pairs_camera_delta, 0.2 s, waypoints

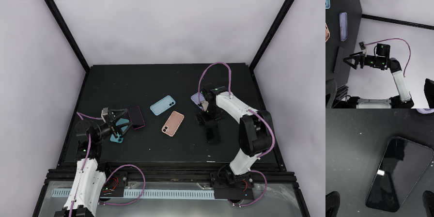R 245 73 959, 3 54 84, 94 -31 16, 93. L -160 44 805, 83 -47 30, -8 -63 -77, 93. Camera 940, -3 -52 -86

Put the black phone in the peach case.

R: position x=+15 y=-5 z=-11 rotation rx=+1.9 ry=+5.3 rz=+9.7 grip=+1 | L: position x=+0 y=+0 z=+0 grip=+1
